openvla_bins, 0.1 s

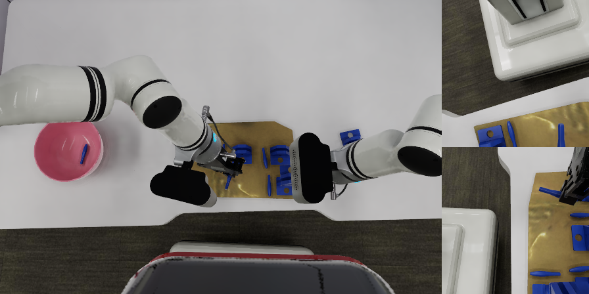R 153 60 726, -26 21 94, -4 -98 20, 19. L 18 48 742, 32 34 88, -91 -14 39, 7. Camera 861, -5 -21 -98

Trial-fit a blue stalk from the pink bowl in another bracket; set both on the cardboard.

128 129 134 129 128 130 0 125 130 148 137 108 113 0
